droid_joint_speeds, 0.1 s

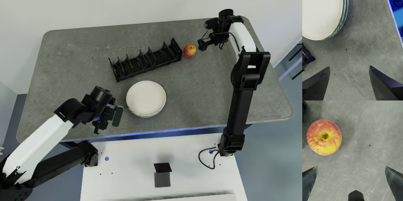R joints -4 126 117 -55 -13 -23, 533 -305 111, 41 18 -89, 37 -93 -1, 94. L joints -43 48 50 -66 -11 72, 162 198 151, 42 -15 -90, -82 36 -44, 53. Camera -157 38 831, 46 -2 -89, -7 -100 -1

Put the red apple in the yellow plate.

[-0.02, 0.02, -0.12, 0.18, -0.37, -0.51, 0.00, 0.00, 0.00, 0.00, 0.00, 0.00, 0.00, 0.42]
